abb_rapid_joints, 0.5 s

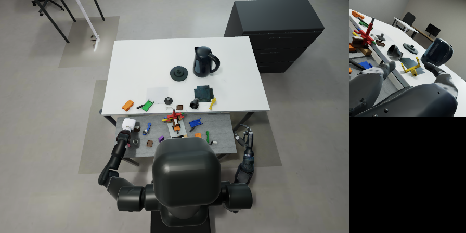R joints 9 -13 -34 -17 8 -9 15, 354 -357 155, 75 66 -3, 58 -64 51, 45, tips -1 94 168, -4 160 182, -10 98 117, -31 99 119, -48 100 120. L joints -20 40 -19 -2 65 6 -37, 455 343 -37, 4 19 -98, 97 -23 0, 21, tips -7 113 157, -6 161 167, 8 110 110, 33 113 109, 41 114 111. Camera 40 24 1092, 40 1 -92, -2 -100 -2
T_ROB_R: MoveAbsJ [8.8,-12.5,-34.1,-16.6,8.2,-9.2,15.0], vmax, fine, tool0;
T_ROB_R: g_MoveTo 45.4;
T_ROB_R: Set_thumb [-0.6,94.4,168.5];
T_ROB_R: Set_index [-4.0,159.9,182.0];
T_ROB_R: Set_middle [-9.6,97.7,117.0];
T_ROB_R: Set_ring [-30.6,98.9,118.9];
T_ROB_R: Set_little [-47.8,100.4,120.4];
T_ROB_L: MoveAbsJ [-20.3,39.6,-18.8,-2.3,65.3,5.9,-37.1], vmax, fine, tool0;
T_ROB_L: g_MoveTo 21.1;
T_ROB_L: Set_thumb [-7.1,112.8,157.4];
T_ROB_L: Set_index [-6.5,160.6,166.7];
T_ROB_L: Set_middle [7.8,109.5,109.6];
T_ROB_L: Set_ring [32.7,112.7,109.3];
T_ROB_L: Set_little [41.3,114.3,110.9];

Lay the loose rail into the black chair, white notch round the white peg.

T_ROB_R: g_MoveTo 50.1;
T_ROB_R: Set_thumb [-0.6,94.7,168.4];
T_ROB_R: Set_index [-3.9,159.3,182.0];
T_ROB_L: MoveAbsJ [-21.4,40.7,-16.6,-6.6,64.5,5.6,-42.9], vmax, fine, tool0;
T_ROB_L: g_MoveTo 0.0;
T_ROB_L: Set_index [-6.5,160.5,166.7];
